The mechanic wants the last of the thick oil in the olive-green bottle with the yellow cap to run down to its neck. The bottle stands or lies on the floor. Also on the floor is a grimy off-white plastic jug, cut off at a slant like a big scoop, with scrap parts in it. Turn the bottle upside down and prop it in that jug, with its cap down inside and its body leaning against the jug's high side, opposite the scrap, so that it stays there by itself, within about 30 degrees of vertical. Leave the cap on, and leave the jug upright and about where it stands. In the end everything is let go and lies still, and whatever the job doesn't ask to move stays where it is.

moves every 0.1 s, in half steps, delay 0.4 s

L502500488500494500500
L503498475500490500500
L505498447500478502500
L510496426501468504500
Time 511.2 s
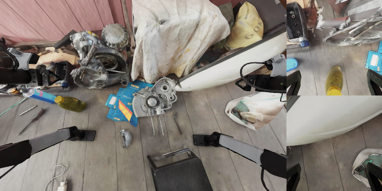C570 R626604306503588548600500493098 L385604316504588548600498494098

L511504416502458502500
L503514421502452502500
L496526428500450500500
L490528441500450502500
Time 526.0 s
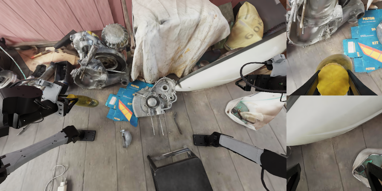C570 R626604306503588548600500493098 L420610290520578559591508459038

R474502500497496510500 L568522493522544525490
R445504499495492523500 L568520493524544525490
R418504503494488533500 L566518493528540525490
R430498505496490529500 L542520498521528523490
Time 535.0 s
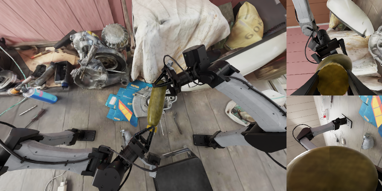C570 R516600295411533469536593493098 L512599256569501572494600504038

R501494496
R502494498
R500494498
R500494498
R500494498
R500494498
R500494498501498504460
R502494498500498502460
R501496496500498502460
R501496496500498502460
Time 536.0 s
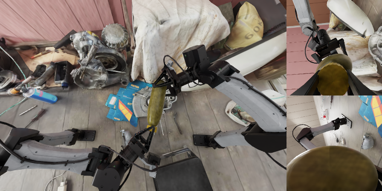C570 R516600295411533469536593493098 L512599256569501572494600504038

R501496496500498502460
R501494496 L500502500
R501494496 L500502500
R501490496 L500508500
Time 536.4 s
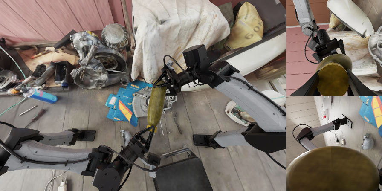C570 R516600295411533469536593493089 L512599256569501572494600503038

R501486496 L500514500
R501484496 L500518500
R500480498 L498522500
R500474498 L498526500
R500472498 L498528500
R498472498501498506490 L500528500
R498472498501498508490 L500528500501500506490
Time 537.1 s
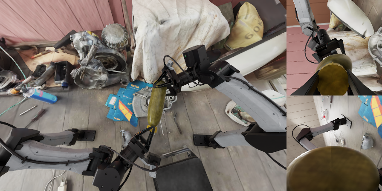C570 R516600295411534469537593493089 L512600256569501572496600503038

R498472498501496508490 L500528500501500506490
R498472498501496508490 L500528500501500506490
R498472498501496508490 L500528500501500506490
R498472498501496508490 L500528500501500506490
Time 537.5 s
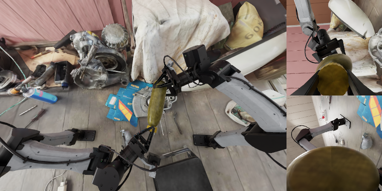C570 R516600294411535470538592493089 L512600256569500572497600503038

R498472498501496508490 L500528500501500506490
R498470498501496508490 L500526500501500506490
R498470498501496508490 L500526500501500506490
R498470498501496508490 L500526500501500508490
R498470498501496508490 L500526500501500508490
R500470498501496508490 L500524500501500506490
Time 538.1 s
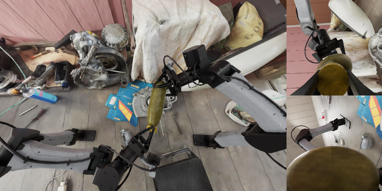C570 R516600295411535470538592493089 L512600256569499572497600503038

R498472498501496508490 L500526500501500508490
R498474498501496508490 L500528500501500508490
R498476498499496508490 L500528500499500506490
R498476498499496508490 L500528500499500508490
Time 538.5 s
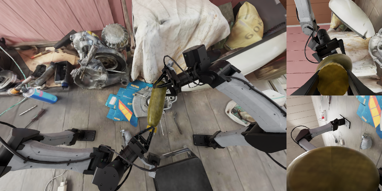C570 R516600294411535470539592493089 L512600256569499572498600504038

R498478498499496508490 L500528500499500508490
R498478498499496508490 L500528500499500506490
R500478498499496508490 L500528500499500506490
R498478498499496508490 L500528500499500506490
R498478498499496508490 L500528500499500508490
R498478498499496508490 L500528500499500508490
R498478498499496508490 L500528500499500506490
R498478498499496508490 L500528500499500506490
R500480498499496508490 L500528500499500506540
R500482498499496508490 L500528500499500506540
R499486494499496506490 L493526493499498506540
R501498494494496503490 L486524486499498506524
R503500495 L469520466499500506518
